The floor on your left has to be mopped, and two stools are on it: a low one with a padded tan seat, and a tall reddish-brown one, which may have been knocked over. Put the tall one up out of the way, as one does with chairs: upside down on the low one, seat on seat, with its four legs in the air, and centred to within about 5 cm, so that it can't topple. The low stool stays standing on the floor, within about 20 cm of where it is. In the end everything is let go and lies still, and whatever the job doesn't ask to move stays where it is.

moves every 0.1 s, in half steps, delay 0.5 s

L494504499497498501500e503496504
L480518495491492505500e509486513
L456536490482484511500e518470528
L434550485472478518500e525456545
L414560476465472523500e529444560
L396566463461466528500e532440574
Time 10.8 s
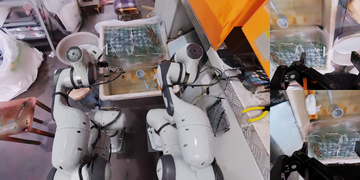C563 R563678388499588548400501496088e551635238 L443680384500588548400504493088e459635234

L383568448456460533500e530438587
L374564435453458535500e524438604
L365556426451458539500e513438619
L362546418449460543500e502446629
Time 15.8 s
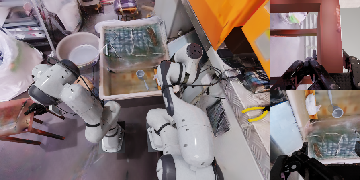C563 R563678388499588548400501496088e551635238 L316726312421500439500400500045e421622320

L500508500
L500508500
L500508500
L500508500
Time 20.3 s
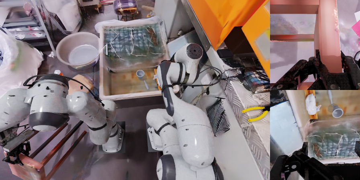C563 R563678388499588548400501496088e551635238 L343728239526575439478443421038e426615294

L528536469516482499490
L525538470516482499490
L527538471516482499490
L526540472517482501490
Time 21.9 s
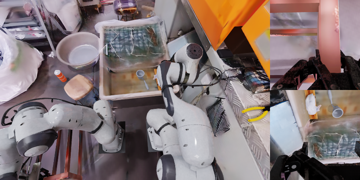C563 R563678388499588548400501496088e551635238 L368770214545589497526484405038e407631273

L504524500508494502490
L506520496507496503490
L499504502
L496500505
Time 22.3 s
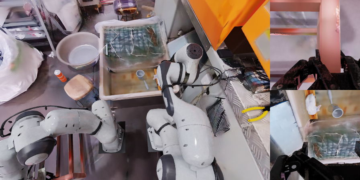C563 R563678388499588548400501496088e551635238 L371781211542590507533491406038e404638266

L495502506504498500490
L496506505
L498508504504498500490
L498504504504498502490
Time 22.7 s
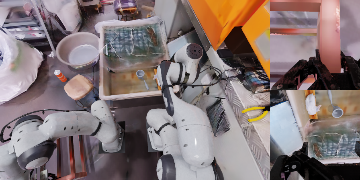C563 R563678388499588548400501496088e551635238 L373786210541591511536495407038e403641263

L497506505
L497502505
L495496506
L494490508
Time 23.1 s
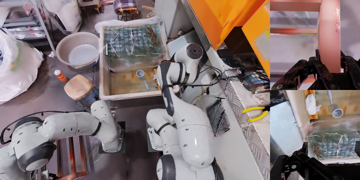C563 R563678388499588548400501496088e551635238 L373789210541590513537497407038e403642262

L495490506
L497490505
L497490505
L497490505
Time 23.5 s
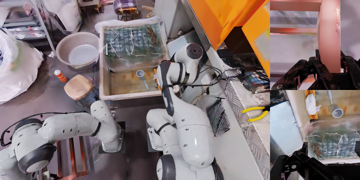C563 R563678388499588548400501496088e551635238 L373791210540591514538498407038e402644260

L499492502
hold
hold
hold
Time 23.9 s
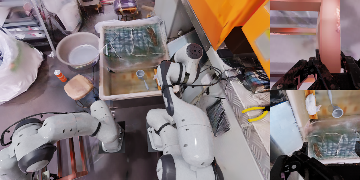C563 R563678388499588548400501496088e551635238 L373791210540591514538498407038e402644261

hold
hold
hold
hold
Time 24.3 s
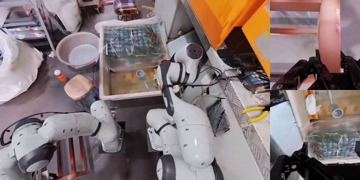C563 R563678388499588548400501496088e551635238 L373790210540591515538498407038e403643261

L500500500502500501529
L500500500502500501529
L499500502500500500529
L500506504500500500521
L501514503498500499512
L502508496
L502502496
hold
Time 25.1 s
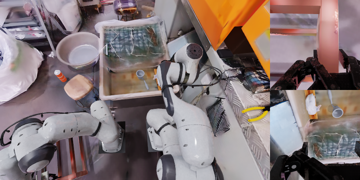C563 R563678388499588548400501496088e551635238 L372788210539591516538500407050e403643261

hold
hold
hold
hold
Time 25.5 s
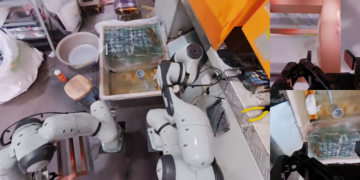C563 R563678388499588548400501496088e551635238 L373790210539591515538499408067e403643261

hold
L488474497500500500522
L474446494500500500522
L456414504501500498519
L449404514501500498509
L442414535501496498500
L440424549500492496500
L450446556501488494500
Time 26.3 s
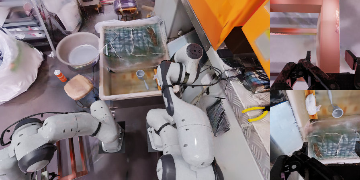C563 R563678388499588548400501496088e551635238 L370785210539591515538499407079e404641262

L459460556499486493500
L480482533500490496500
L481482535498488495500
L476480546497480492500
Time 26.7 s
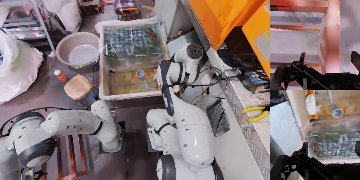C563 R563678388499588548400501496088e551635238 L359767215540590516540498409088e406636266

L469478563498476490500
L470480565496476489500
L478488561496474489500
L479490563494474489500
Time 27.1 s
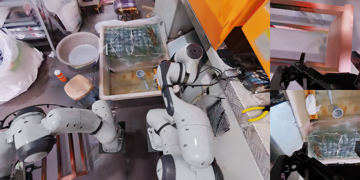C563 R563678388499588548400501496088e551635238 L353761224543589518548494413088e405635270

L481492569494472489500
L484494568494470489500
L488498567494468489500
L491500566493470488500
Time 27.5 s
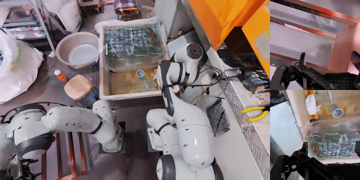C563 R563678388499588548400501496088e551635238 L347758237546586523563487423088e404635274

L493502572493470488500
L495502573492468489500
L500504571492468489500
L502504567491468491500
